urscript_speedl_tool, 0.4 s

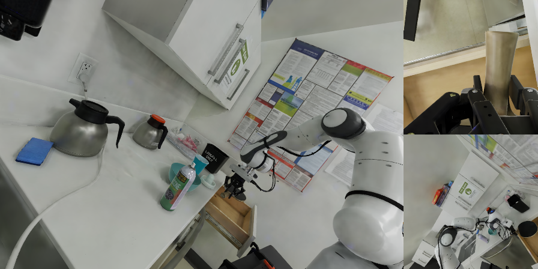R 407 359 886, -4 99 -10, -79 3 61, 35. Camera 381, 9 15 98, 85 -53 0

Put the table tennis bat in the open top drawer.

speedl(in_tool([-0.114, -0.015, 0.085, 0.00, 0.14, -0.16]), a=5)
rq_move(255)
